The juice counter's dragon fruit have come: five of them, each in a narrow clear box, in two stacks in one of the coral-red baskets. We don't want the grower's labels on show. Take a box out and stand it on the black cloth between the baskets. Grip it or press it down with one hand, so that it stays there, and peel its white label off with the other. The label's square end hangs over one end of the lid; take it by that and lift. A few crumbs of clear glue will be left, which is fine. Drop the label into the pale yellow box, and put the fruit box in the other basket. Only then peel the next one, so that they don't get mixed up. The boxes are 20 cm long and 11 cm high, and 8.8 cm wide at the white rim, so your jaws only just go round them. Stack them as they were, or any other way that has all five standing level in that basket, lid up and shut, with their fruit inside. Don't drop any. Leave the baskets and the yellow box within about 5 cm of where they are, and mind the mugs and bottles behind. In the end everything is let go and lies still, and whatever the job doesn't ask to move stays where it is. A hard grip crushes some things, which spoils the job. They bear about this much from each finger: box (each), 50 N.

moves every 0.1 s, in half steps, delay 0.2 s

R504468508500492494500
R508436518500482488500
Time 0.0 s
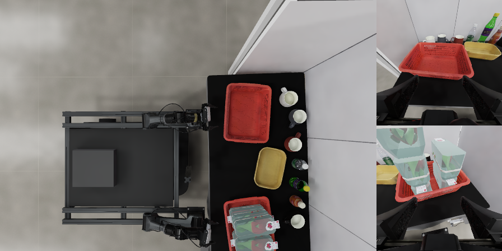C589 R531955108586549483482499402100 L534953269587549503503501400100

R514400526500474484500
R518380530500470482500
R526372532500472484500
R532372532500476486500
R540380530500480490500
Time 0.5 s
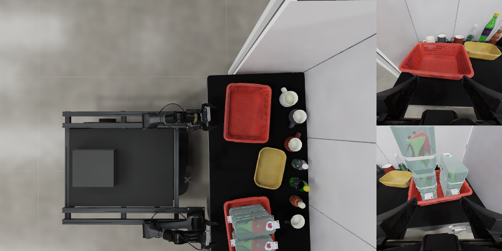C589 R533940111590542495495499400100 L534953269587549503503501400100

R546388528500484494500
R552402524498488496500
R556414522498490498500
R564428524498492502500
R570436524498494506500
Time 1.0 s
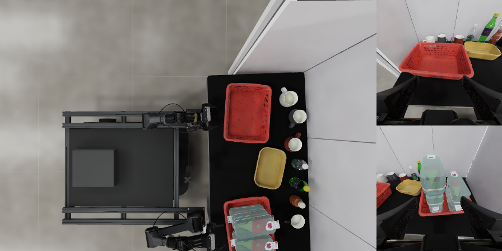C589 R540918116592539506506500400100 L534953269587549503503501400100

R570452522498496508500
R564468518498498508500
R554480514498498506500
R542484512498498504500
R534486508498500504500
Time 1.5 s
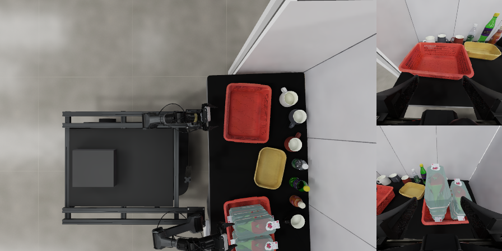C589 R553908120589545509509500400100 L534953269587549503503501400100

R532488506
R528490500498504502500
R526494498498504504500
R524494498
R522494498
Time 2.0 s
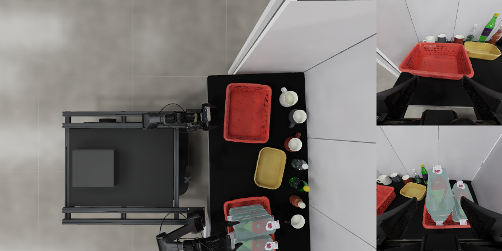C589 R559907123587548510511501401100 L534953269587549503503501400100

R522496502498500504500
R518494502
R512494502
R506496500
R504498500
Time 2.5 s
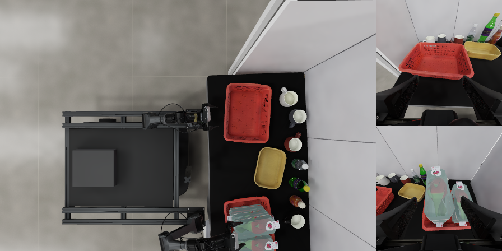C589 R562907122586550508510500400100 L534953269587549503503501400100

R504498500
R506498500
R504498500
hold
hold
hold
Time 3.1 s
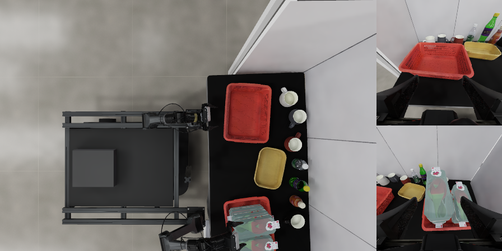C589 R563906122586550508510500400100 L534953269587549503503501400100

hold
R518508506498494508500
R536516510498490516500
R552532512498486522500
R556540512498486524500
R538530508498490518500
